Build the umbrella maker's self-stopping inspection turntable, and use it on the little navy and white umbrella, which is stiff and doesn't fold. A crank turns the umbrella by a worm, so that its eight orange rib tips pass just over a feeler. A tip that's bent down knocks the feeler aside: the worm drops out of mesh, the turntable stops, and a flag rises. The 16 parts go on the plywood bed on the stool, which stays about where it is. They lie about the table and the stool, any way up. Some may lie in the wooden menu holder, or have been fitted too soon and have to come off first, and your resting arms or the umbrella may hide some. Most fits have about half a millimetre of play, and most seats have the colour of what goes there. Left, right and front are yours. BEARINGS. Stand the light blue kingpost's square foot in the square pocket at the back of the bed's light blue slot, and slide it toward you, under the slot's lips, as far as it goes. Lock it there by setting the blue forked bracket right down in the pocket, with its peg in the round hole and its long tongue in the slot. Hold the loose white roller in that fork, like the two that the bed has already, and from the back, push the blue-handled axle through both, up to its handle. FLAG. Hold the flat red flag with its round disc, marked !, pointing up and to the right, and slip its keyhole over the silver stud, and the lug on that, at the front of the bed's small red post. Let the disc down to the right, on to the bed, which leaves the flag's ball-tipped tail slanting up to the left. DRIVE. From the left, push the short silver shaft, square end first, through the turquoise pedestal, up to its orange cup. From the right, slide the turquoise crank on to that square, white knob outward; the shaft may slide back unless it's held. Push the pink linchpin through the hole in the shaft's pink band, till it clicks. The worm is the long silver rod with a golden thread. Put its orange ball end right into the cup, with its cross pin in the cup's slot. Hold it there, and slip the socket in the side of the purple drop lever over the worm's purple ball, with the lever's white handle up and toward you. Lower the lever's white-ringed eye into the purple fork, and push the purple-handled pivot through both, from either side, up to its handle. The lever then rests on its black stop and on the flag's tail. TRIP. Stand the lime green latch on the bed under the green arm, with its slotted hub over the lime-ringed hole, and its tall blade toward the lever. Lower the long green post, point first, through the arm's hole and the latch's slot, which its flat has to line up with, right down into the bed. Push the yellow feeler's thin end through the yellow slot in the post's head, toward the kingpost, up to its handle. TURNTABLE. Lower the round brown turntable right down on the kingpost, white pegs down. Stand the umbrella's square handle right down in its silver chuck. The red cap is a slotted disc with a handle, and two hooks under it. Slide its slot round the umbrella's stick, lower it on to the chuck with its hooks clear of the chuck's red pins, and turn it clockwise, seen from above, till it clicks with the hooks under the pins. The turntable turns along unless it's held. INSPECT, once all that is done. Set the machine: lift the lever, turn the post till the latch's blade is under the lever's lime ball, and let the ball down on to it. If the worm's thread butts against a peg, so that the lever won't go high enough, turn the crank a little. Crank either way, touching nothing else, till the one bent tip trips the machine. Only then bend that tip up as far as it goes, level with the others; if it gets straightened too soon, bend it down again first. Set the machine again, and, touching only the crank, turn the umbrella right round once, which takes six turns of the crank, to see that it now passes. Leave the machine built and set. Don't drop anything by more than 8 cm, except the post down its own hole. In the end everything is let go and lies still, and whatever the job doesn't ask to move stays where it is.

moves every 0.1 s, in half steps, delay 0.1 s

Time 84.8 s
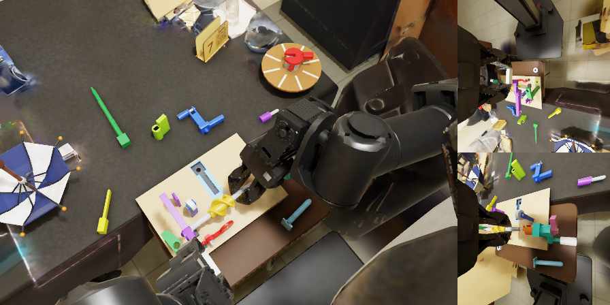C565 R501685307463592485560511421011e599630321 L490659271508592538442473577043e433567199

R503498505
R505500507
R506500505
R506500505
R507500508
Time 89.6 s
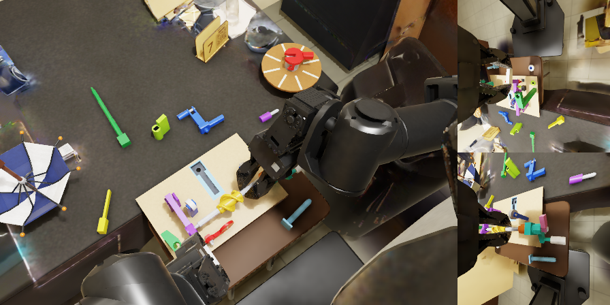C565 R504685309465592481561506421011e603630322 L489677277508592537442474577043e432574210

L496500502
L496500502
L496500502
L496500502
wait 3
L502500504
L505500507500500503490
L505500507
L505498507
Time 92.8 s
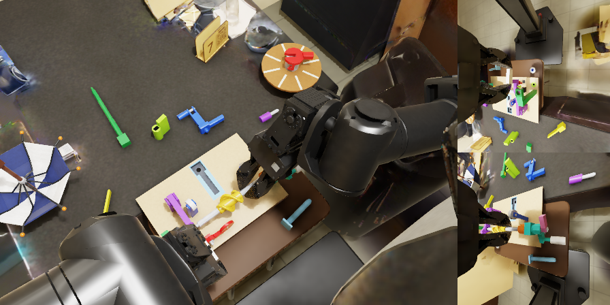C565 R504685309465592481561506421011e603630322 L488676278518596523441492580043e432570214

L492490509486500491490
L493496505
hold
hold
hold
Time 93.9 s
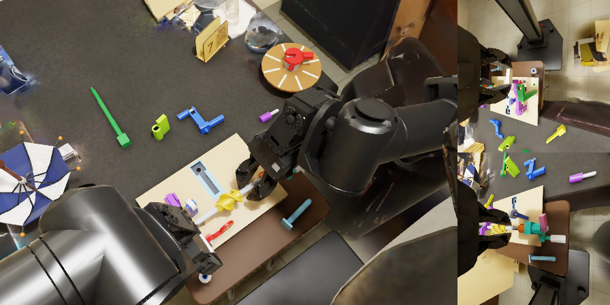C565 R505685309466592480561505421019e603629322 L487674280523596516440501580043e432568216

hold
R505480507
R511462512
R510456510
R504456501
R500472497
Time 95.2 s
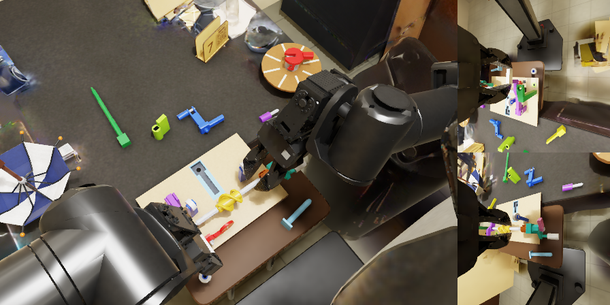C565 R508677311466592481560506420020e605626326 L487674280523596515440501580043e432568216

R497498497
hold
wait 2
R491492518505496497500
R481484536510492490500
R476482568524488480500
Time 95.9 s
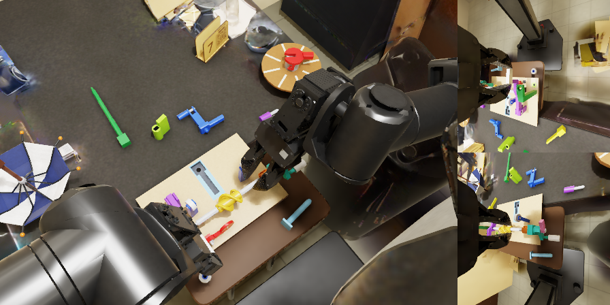C565 R507676313468593482562506422020e601624328 L487674280523596515440501580043e432568216

R479488583534484471500
R485496604541484462500e390382576
R492502617547486458500e384374558
R501506635548498457518
R511516633542510457518
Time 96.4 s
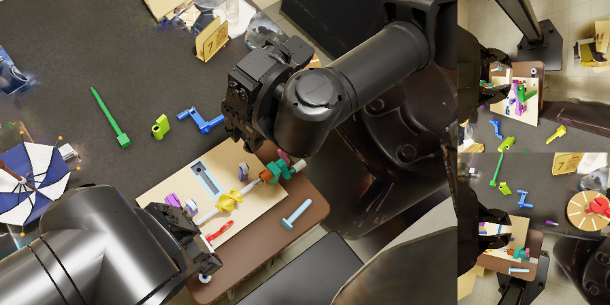C565 R503676335498599510573508433022e578603342 L487674280523596515440501580043e432568216

R525530615527524463514
R533536599517534470506
R541546564506534479500e456498475
R543552532501528486500e475508480
R534544515499514492500
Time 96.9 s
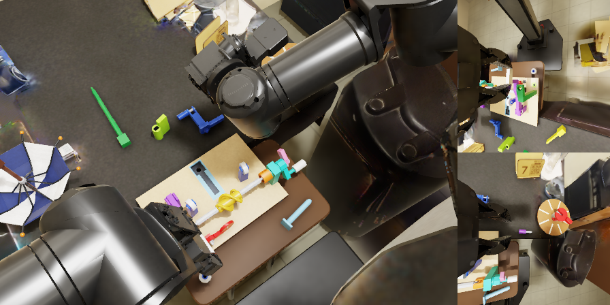C565 R510685358529593523559502419038e561596337 L487674280523596515440501580043e432568216

R523540506
R514524499
R508508499
hold
hold
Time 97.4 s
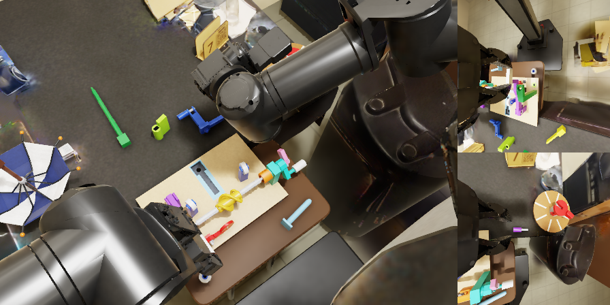C565 R514691359532592522556500417038e561600335 L487674280523596515440501580043e432568216

R509520505
R515538510500504500500
R522546508
R516542505
R509526502498500499462
R504510498498500499462
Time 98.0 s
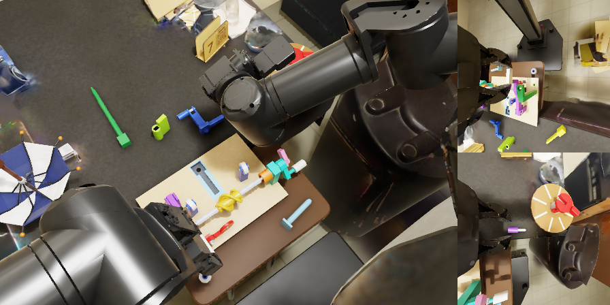C565 R517699362532592522555500416033e562604333 L487674280523596515440501580043e432568216

R500500497499500502471
R500500497500500500486
R500500500500502500486
R500500500500500500485
R501484498
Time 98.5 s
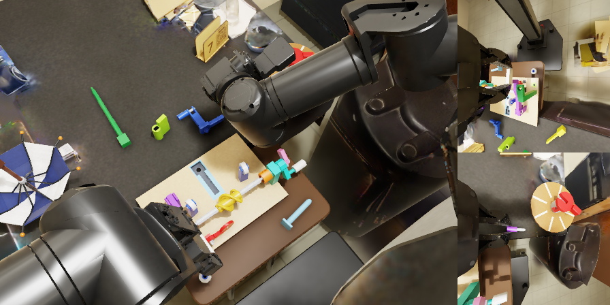C565 R517700361532592521555500416015e562604333 L487674280523596515440501580043e432568216

R501466498
R499454504
R498454506
R498472506
R499490504
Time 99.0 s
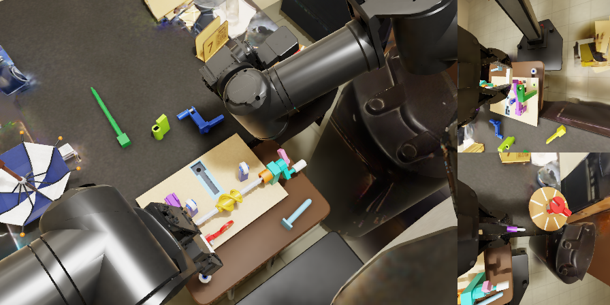C565 R517692361532592521555500416015e564600337 L487674280523596515440501580043e432568216

hold
hold
R481496492488482506490
R460494483473464511490
R454490478468450518490
R456488475467444522490
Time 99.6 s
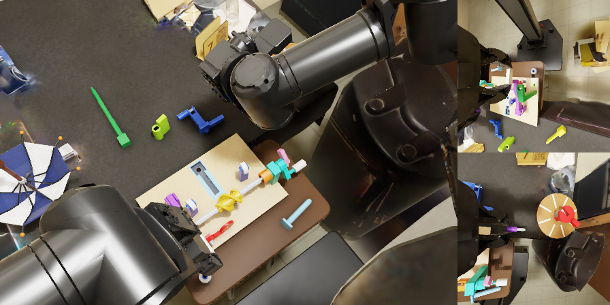C565 R512691358524596514570493429015e569598341 L487674280523596515440501580043e432568216

R464490471470442522490
R467490474477442522490
R470492473482442522490
R472494475485444521490e539506509
R473494476488444521490e530510504
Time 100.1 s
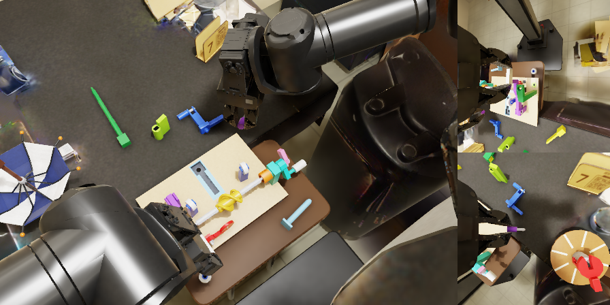C565 R503689350502600498598498479015e582595347 L487674280523596515440501580043e432568216

R475498474490444522490
R475496474494440523490
R476496478498438524490
R476496478501436524490
R476498475504434524490
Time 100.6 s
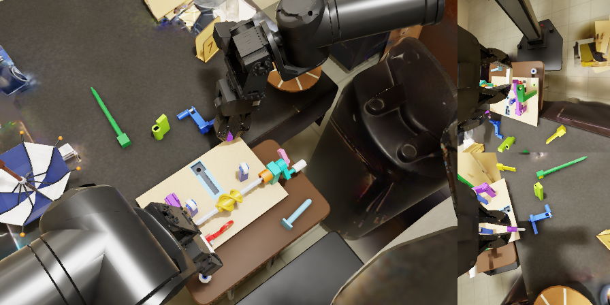C565 R496689341484598487592519535015e585594348 L487674280523596515440501580043e432568216

R473496473507432523490
R476496473508432522490
R476496473511430522490
R477496471512430523490
R478496470514432521490
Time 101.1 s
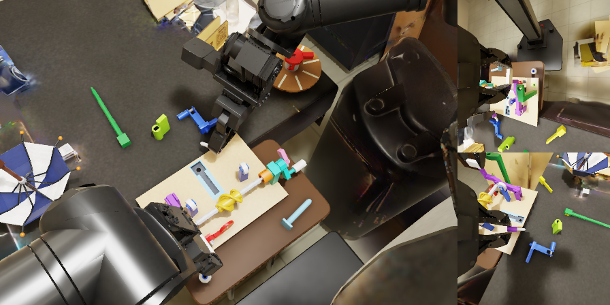C565 R490688334474594480547531583015e577589348 L487674280523596515440501580043e432568216

R482496468515432520490
R483496463516430518490
R486496463518430519490
R487496462518430519490
R492500462517428517490
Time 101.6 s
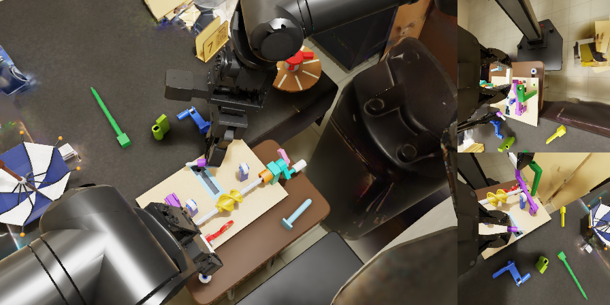C565 R485687326470592475483520596015e572583348 L487674280523596515440501580043e432568216

R493502458517432514490
R492504455517436511490
R487504462509462505490
R480502471503490503490e480514486
R486500489e493516492
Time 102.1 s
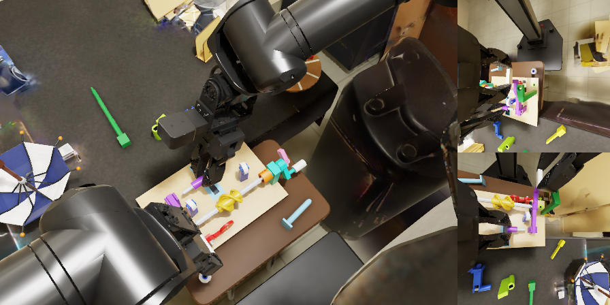C565 R482688316473592472438506579015e566579346 L487674280523596515440501580043e432568216

R493500492
hold
hold
hold
L500500500
L501498498
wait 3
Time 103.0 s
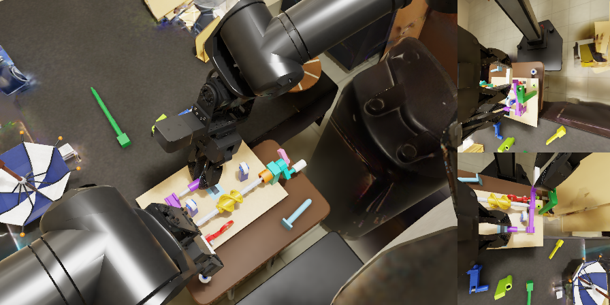C565 R480688315473592472439505579015e566581346 L488674279523596515441502580043e432568216

hold
R497500500
R496498499501498498490
R495498496
R494498495
R495500496
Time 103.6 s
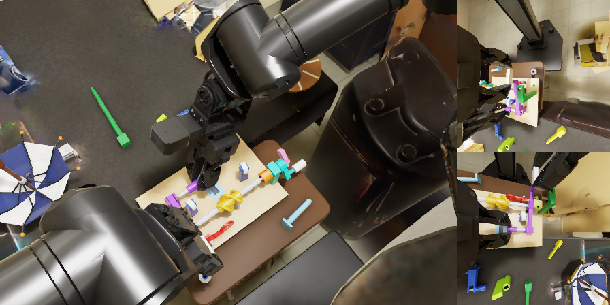C565 R479688314473592473438505578015e565581345 L488674279523596515440501580043e432568216

R494500495
R494500495e498516496
R495500493e500518497
R492500491
R493500492
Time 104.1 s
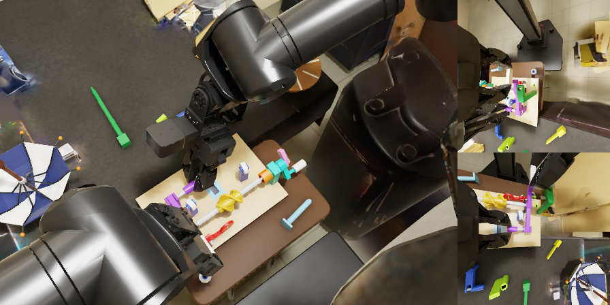C565 R478688313473593473438505578015e564582344 L487674279523596515440501580043e432568216

R493500492
R493500492
R495498493
R495498493
R495498493
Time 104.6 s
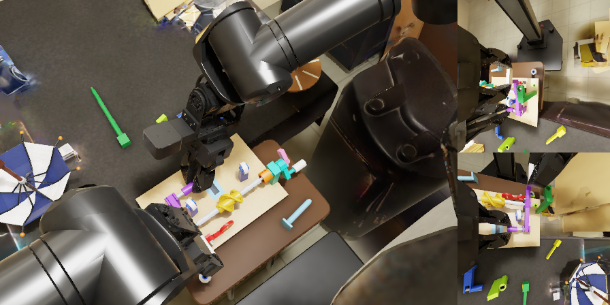C565 R477688313474593473438505579015e563583343 L488674279523596515440501580043e432568216

R495498493
R495498493
R495498493
R495498493
R495498493
R495498493
R495496493
R495496493
R495498493
R495498493
R497498495500500500490
R495498496501500496490
R495498496
R497500495
R498500493
R498498493e507512501
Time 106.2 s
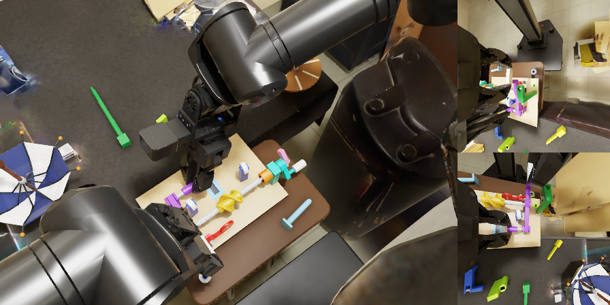C565 R477688313476594474439506579015e561583342 L488674279523596515440501580043e432568216

R498496493e509514502
R499494492
R497494495
R495494496
R495494496
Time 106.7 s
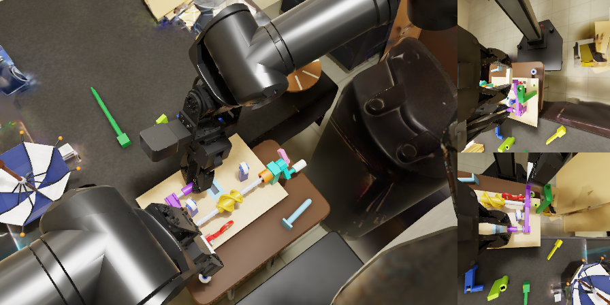C565 R477688313476594474439506579015e562585342 L488674279523596515440501580043e432568216

R494496498
R495498496
R495500496
R494498495e506512499
R495496493e506514499
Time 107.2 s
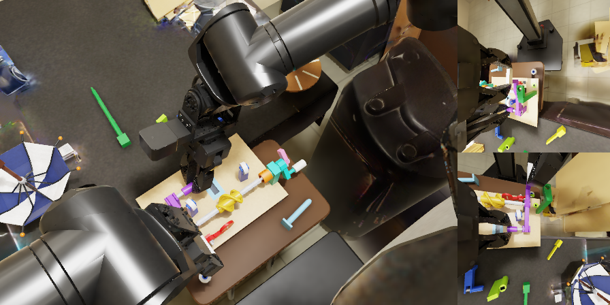C565 R477688313476594474439506579015e562585342 L488674279523596515440501580043e432568216

R495496493
R495496493
R495496493
R495496493
R495496493
R495496493
R495496493
R495496493
R495496493
R495496493
R495496493
R495496493
R495496493
R503496500
R509496505502498501490
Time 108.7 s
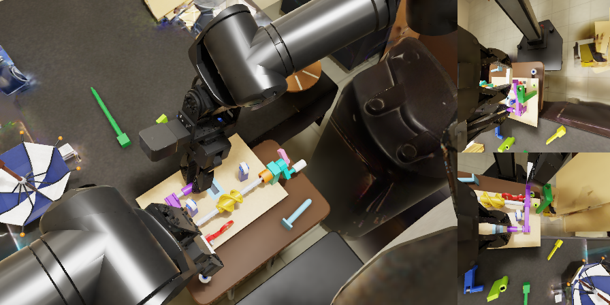C565 R477688313476594474439506579015e563586342 L488674279523596515440501580043e432568216

R515496507
R520498511503500497490
R517500508
R509500505
R506502505
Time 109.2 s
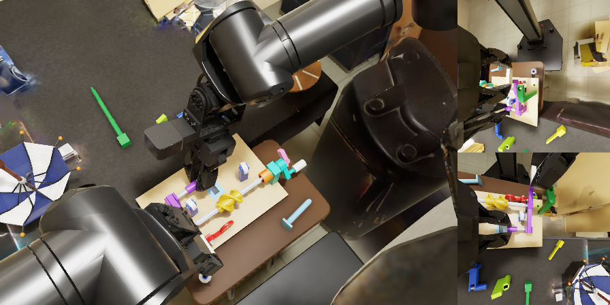C565 R479687314476594475438505579015e564586343 L487674280523596515440501580043e432568216

R506502505
R505502504
R505502504
R505502504
R503502503
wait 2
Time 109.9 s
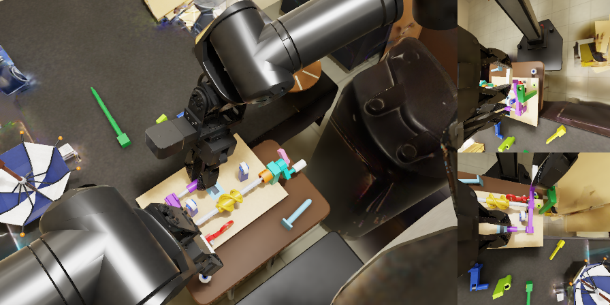C565 R480688314477594475438505579015e564585344 L487674280523596515440501580043e432568216

hold
R500500500498504499490
R500500500498506499490
R494498498
R494500495
R492500494
R491500492
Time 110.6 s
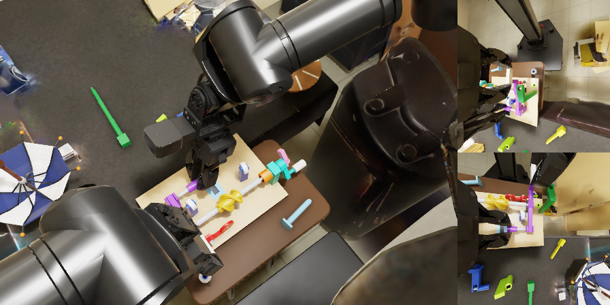C565 R480688314477594476440506580015e564586343 L487674280523596515440501580043e432568216

R491498492
R492498494
R491500492e497514495
R490500490e496516492
R487498487
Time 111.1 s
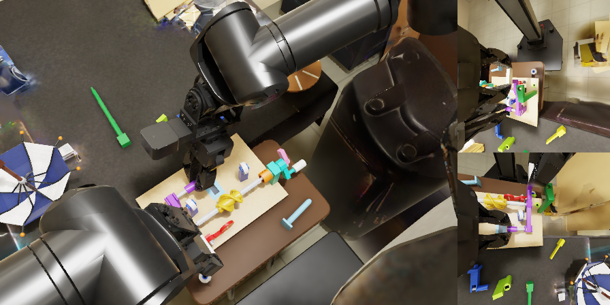C565 R479688314478594476441506580015e563587342 L487674280523596515440501580043e432568216

R486496489
R489498491
R494498495
R494498495
R494498495
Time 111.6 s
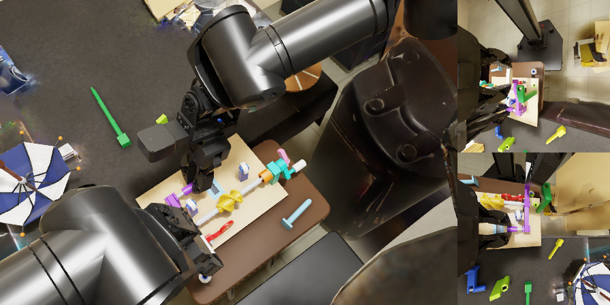C565 R477688313477594476441506580015e562588341 L487674279523596515440501580043e432568216

R495498496
R495498496
R495498496
R495498496
R495498496
R495498496
R495498496
R495498496
R495498496
R497498497505500497490
R496498499506500492490
R495498496504500495490
R495502496
R497500497
R498500496
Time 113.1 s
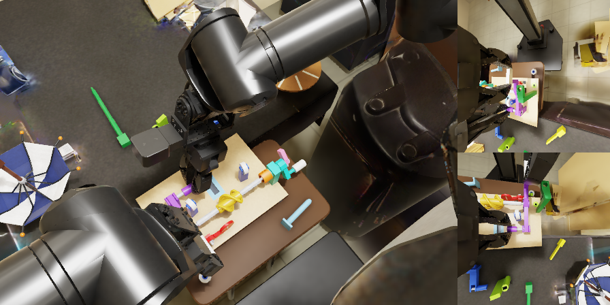C565 R477688312481596479442506581015e559587340 L488674279523596515440501580043e432568216

R497498495
R497496495
R497494497
R496494499e503510497
R496496499e503512497
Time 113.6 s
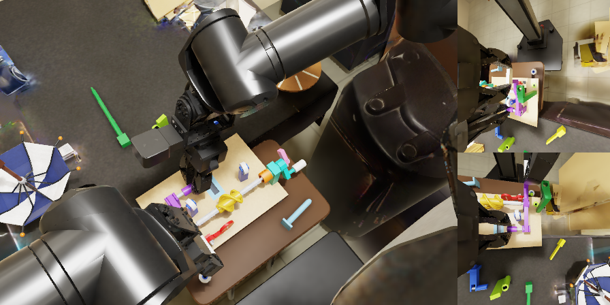C565 R477688312481596479441506581015e559587340 L488674279523596515440501580043e432568216

R494498498
R496500499
R496502499
R494500498
R495498496
R495498496
R495498496
R495498496
R495498496
R495498496
R495498496
R495498496
R495498496
R495498496
R495498496
R495498496
R495498496
R495498496
R502498501501500498490
R509498508503500497490
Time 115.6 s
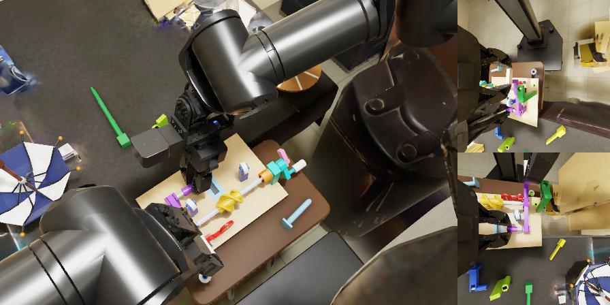C565 R477688312481596479441506581015e560589340 L488674279523596515440501580043e432568216

R517498511504500495490
R521500515504500495490
R514500511
R509502508
R506502505
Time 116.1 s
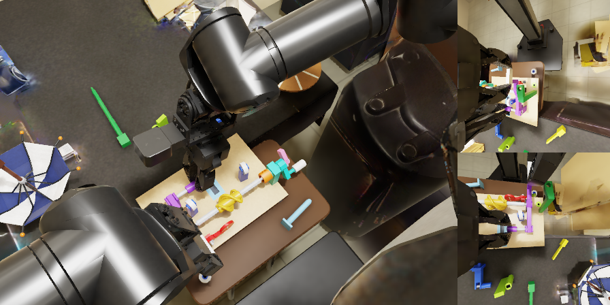C565 R479688314482597481441505581015e560588340 L487674280523596515440501580043e432568216

R507502503
R507502503
R506502505
R505502504
R503502503
hold
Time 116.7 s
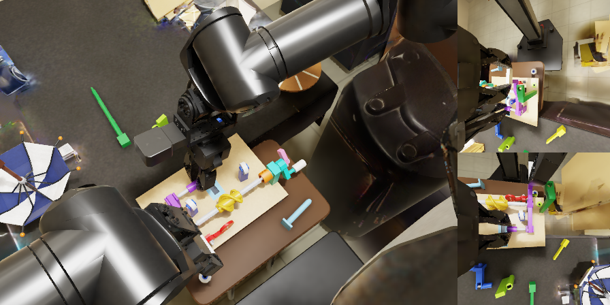C565 R480688314483597481441506581015e560588340 L487674280523596515440501580043e432568216

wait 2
R499500502501500498490
R499498502
R495498496
R494498495
R492500494
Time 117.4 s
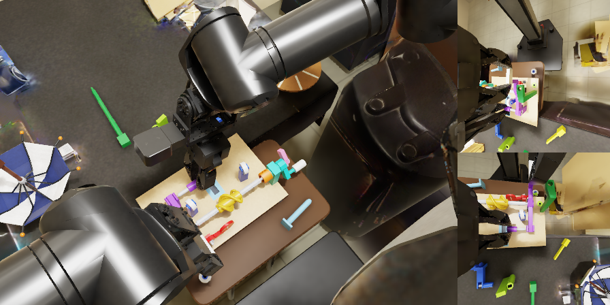C565 R480688315484597482442506581015e559587340 L487674280523596515440501580043e432568216

R492500494
R492500494
R493500492
R491498492
R488498493
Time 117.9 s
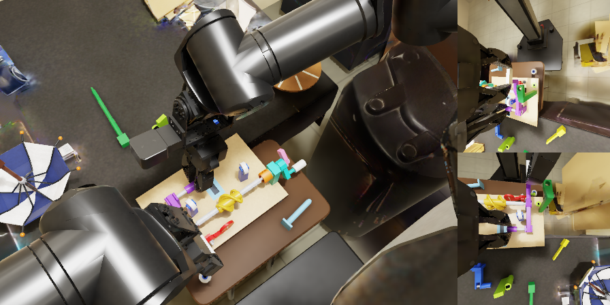C565 R479688314484597482442506581016e558588339 L487674280523596515440501580043e432568216

R486498491e492514488
R485498490e492516488
R491498492
R495498496
R494498498
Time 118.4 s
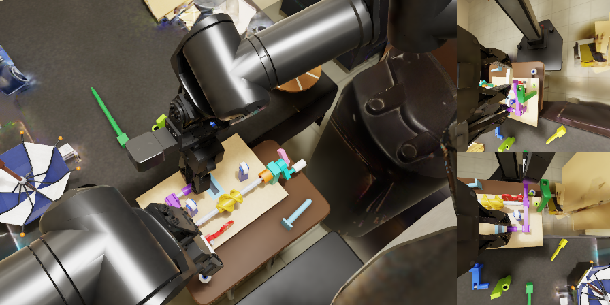C565 R477688313484597482442506581015e557589337 L487674279523596515440501580043e432568216

R494498498
R494498498
R494498498
R495498496
R495498496
R496498499
R496498499
R496498499
R497498497
R497498497
R491498495501498498490
R486498491
R484498487
R481498485
R477496481500498503490
